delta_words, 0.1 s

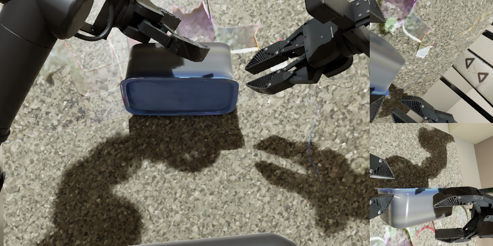R 135 729 261, -70 70 -14, 0 19 98, 27. L 41 750 327, 76 65 -4, 42 -55 -72, 107. Camera 894, 2 97 23, 100 -2 0

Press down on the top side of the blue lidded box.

R up 3 near 2 tipaway 0 open 1 L right 7 down 6 near 1 tipnear 1 ccw 1 open 1
